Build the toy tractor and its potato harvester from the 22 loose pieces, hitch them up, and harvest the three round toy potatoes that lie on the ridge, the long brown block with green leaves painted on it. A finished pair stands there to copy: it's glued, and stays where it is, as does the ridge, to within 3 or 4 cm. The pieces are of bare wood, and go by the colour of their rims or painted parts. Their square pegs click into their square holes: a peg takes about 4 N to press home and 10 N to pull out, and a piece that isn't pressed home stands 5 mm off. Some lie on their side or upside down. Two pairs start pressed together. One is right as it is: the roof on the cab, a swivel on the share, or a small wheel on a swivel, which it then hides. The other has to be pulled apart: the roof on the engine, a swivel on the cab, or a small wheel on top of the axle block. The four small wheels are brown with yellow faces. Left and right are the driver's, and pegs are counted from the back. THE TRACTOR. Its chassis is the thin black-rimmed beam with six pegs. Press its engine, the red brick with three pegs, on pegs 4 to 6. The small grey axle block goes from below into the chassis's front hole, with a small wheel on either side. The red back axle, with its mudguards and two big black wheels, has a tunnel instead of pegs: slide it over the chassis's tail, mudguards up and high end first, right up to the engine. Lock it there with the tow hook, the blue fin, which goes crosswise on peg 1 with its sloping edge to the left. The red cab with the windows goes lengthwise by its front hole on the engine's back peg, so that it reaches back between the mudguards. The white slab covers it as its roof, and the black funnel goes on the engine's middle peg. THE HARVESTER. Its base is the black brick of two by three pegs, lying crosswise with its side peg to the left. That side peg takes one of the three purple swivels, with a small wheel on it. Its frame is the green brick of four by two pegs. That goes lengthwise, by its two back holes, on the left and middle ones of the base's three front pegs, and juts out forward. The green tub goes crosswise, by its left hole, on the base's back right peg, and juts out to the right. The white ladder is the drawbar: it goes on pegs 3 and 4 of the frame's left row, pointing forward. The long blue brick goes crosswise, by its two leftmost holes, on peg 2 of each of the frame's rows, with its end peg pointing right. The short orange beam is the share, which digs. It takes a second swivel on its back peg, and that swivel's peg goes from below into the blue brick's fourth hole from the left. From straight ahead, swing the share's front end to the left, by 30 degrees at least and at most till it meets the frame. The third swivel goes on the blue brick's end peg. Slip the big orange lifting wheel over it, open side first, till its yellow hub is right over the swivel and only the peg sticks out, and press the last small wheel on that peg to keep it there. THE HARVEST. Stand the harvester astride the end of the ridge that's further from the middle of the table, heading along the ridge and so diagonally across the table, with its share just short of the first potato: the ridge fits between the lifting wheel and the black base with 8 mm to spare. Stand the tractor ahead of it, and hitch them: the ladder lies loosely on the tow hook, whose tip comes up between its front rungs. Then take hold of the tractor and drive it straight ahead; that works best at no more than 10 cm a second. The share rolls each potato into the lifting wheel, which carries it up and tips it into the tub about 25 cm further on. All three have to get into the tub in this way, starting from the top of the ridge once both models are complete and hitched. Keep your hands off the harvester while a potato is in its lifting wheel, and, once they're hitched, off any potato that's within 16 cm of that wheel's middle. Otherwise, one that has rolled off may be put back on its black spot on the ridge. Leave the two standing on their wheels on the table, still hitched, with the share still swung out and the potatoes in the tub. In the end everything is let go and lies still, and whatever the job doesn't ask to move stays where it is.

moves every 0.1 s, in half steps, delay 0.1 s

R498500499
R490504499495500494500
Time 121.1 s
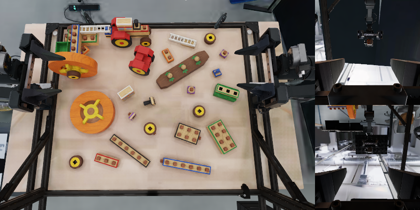C579 R546610292400506501498499400080 L440611289600506498501503600080

R480508498491502489500
R471510498487502486500
R461514497485504481500
R454518495482504476500
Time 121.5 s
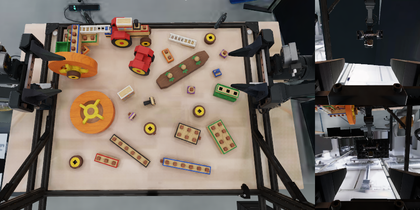C579 R542612292401514502497493400080 L440611289600506498501503600080

R447522489479504473500
R439530486477508470500
R434538483479510467500
R429546479479512465500
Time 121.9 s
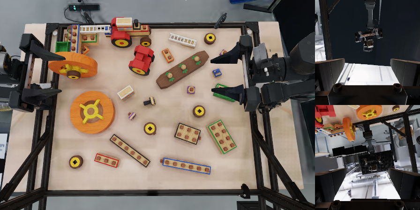C579 R530617289406533502490480403080 L440611289600506498501503600080

R426554476481514465500
R425558470483516466500
R427570464485518464500
R431578459488520463500
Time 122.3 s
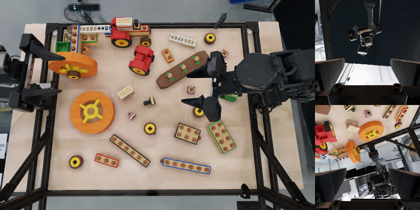C579 R515630283418557505474472407080 L440611289600506498501503600080

R433584457491520466500
R438592455495520467500
R446596455497522468500
R455598455500522471500
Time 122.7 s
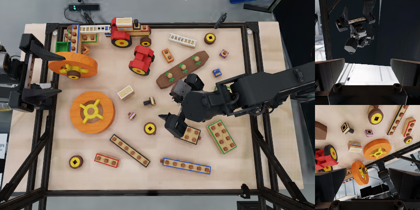C579 R503648275436575513455476414080 L440611289600506498501503600080

R460598457503522474500
R468596459506520479500
R476592462508518481500
R483586466507516483500
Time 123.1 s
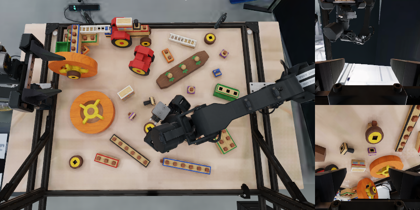C579 R496668266452585523440488421080 L440611289600506498501503600080

R490576470508514486500
R495566476508510488500
R495554480507508492500
R498540487506506493500
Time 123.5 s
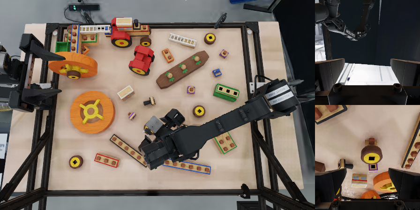C579 R494682260462587532433498426080 L440611289600506498501503600080

R498522493505504497500
R499508498
hold
hold
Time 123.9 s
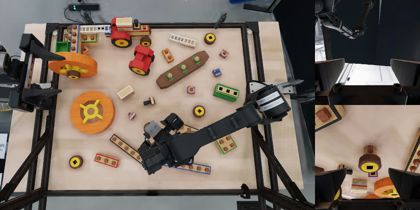C579 R494687259465587535431501427080 L440611289600506498501503600080

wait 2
R496504501498500501495
R492510500498500501495
R489514501
R492510500
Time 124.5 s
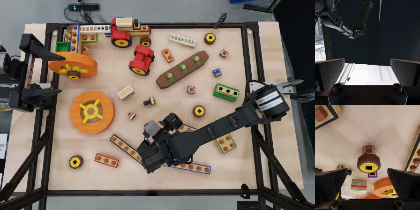C579 R493688259464587534431500428076 L440611289600506498502503600080

R494510500
R496508499
R496506501
R496506501
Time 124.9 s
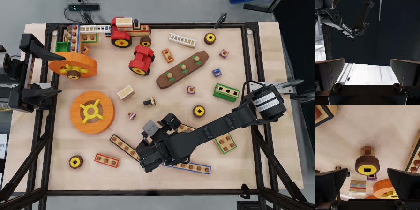C579 R492690259464587534431500428076 L440611289600506498502503600080

R496508501
R497510503
R497508503
R497508503
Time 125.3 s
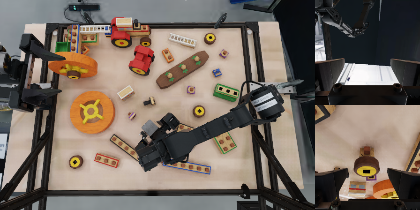C579 R491691260464587534431500428076 L440611289600506498502503600080

R497508503
R497510503
R499510504
R498508501
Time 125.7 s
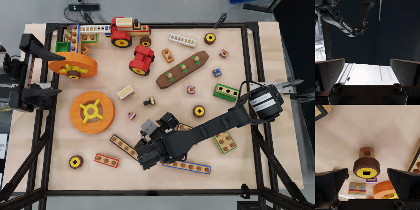C579 R490693260464587534431500428076 L440611289600506498502503600080

R498506501
R500502500498500501460
R500500500498500501460
R500502500500500500460
